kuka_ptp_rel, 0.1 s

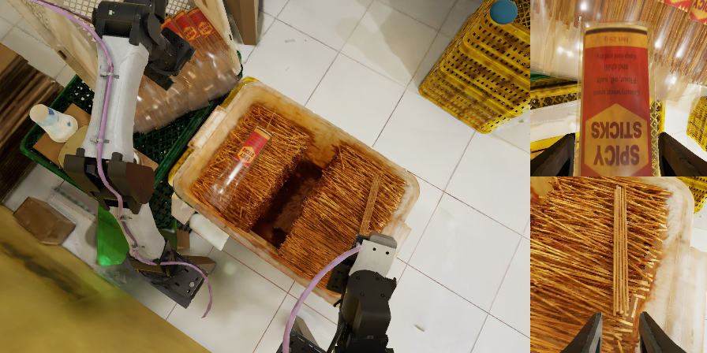R joints 30 54 60 -48 14 6, 261 -128 273, 74 14 -66, 25 -96 8, 24. L joints 25 117 128 -85 3 -60, 399 404 241, 26 6 -96, 96 -10 25, 53. Camera 151 14 925, 20 13 -97, 53 -85 -1

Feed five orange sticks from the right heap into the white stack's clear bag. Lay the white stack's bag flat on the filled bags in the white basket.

R: GRIP(25.1)
L: PTP_REL {A1 -0.60, A2 0.98, A3 0.04, A4 2.02, A5 -3.17, A6 2.11}
L: GRIP(47.8)
